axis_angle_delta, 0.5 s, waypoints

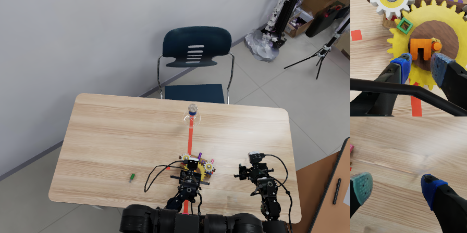R 299 -251 151, 62 16 -77, 24 -97 0, 50. L 247 -8 108, 53 -7 -85, -11 -99 1, 21. Camera -28 50 1249, 44 3 -90, 9 -100 1

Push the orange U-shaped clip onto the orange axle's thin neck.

right position: 0.0 0.0 0.0; gripper: 5.0
left position: 0.1 -0.5 0.1; rotation: 0.02 -1.00 0.06 0.6; gripper: 0.0
